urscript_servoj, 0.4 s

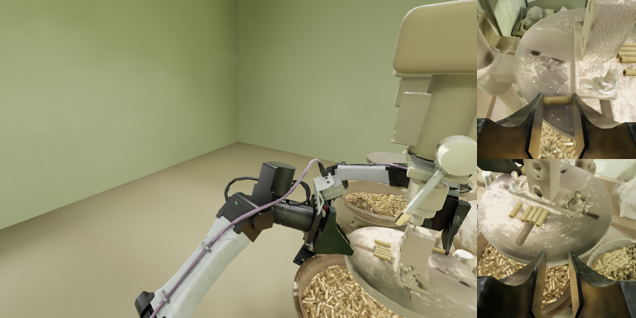R joints 76 64 98 -51 50 12, 179 -113 466, 89 41 -18, 42 -91 1, 25. L joints -18 100 118 -38 66 18, 345 49 435, 8 -99 -14, -100 -8 1, 32. Camera 215 -546 799, -55 75 -36, 80 59 0
servoj([1.3280, 1.1148, 1.7146, -0.8856, 0.8732, 0.2111]) # right
rq_move(181) # right
servoj([-0.3138, 1.7487, 2.0593, -0.6696, 1.1565, 0.3227]) # left
rq_move(162) # left

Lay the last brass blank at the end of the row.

rq_move(179) # right
servoj([-0.3130, 1.7278, 2.1052, -0.6912, 1.1306, 0.3271]) # left
rq_move(211) # left
